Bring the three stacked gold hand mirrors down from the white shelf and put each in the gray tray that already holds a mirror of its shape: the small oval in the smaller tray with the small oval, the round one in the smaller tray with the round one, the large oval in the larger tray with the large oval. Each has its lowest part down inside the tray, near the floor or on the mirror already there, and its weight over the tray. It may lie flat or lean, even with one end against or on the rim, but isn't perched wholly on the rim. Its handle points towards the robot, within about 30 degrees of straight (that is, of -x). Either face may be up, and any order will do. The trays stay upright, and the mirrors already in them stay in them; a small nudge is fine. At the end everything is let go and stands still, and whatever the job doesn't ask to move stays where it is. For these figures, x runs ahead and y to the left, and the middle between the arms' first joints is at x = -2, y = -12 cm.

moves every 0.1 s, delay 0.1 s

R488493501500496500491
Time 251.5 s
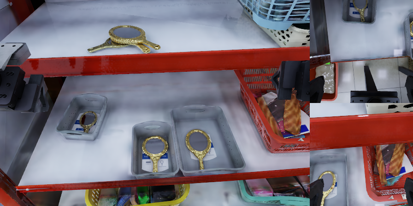C542 R573564337504553585600500495090 L434568323501590543600501497090

R476486502499492501491
R458474504499486500485
R447462505499483500490
R440460505498481500485
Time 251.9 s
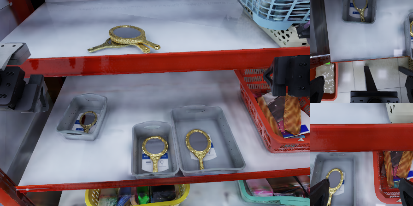C542 R561558339491554583599500511072 L434568323501590543600501497090

R440463505497482500490
R442473509495484500485
R444480513495485500490
R443487519495485499485
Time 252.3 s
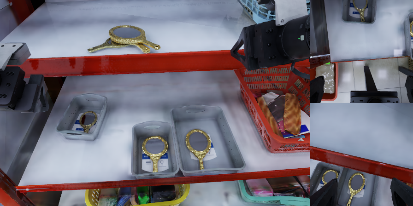C542 R541548342473556578594500533056 L434568323501590543600501497090

R441492524495484499490
R437491526497484499489
R436491527498484499494
R437491526499484499500
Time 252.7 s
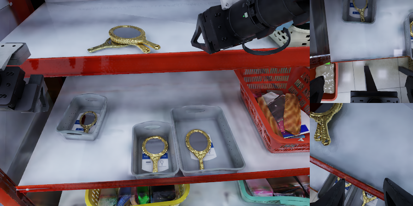C542 R517547352458562566585501553039 L434568323501590543600501497090

R439492525500485499500
R450493519500487500500
R459494513501488500500
R477495505501492500500
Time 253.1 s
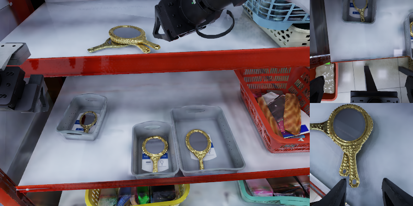C542 R500546360451564559577501563039 L434568323501590543600501497090

R488494500501495501500
R494494497501497501500
R495494498501497501500
R495493498501497501500
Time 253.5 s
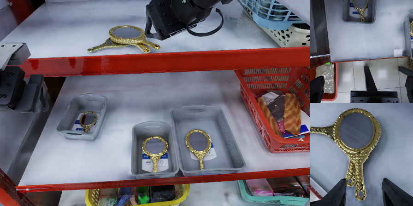C542 R499547361450564558576501565039 L434568323501590543600501497090

R495493498501497501500
R495495499
R496500499
R498503500
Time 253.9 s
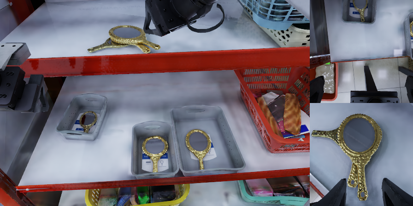C542 R498544360447563558574501567039 L434568323501590543600501497090

R499503500
hold
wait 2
R501507501495501495500
R502515502490502491500
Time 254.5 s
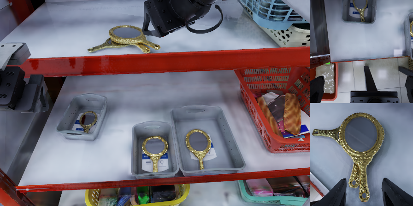C542 R497545360448564557574501567039 L434568323501590543600501497090

R503521501486502487495
R506529497483502484495
R509528492485502485500
R511524489487502487500
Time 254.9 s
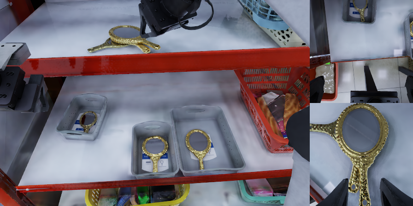C542 R495549362453574549574502567035 L434568323501590543600501497090

R512516489492502491500
R510507493496502494500
R508504496498502496500
R506502498499501497500
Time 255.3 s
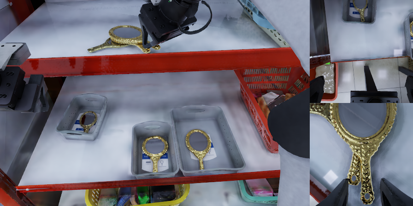C542 R497554360460581542575502567035 L434568323501590543600501497090

R505501499
R504500500
R503501501
R502500501
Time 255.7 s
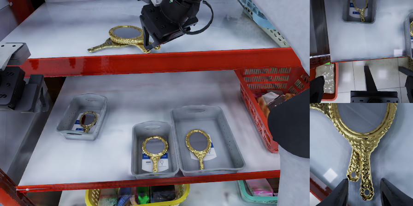C542 R498554359461582542575502567035 L434568323501590543600501497090

R501501501
hold
hold
hold
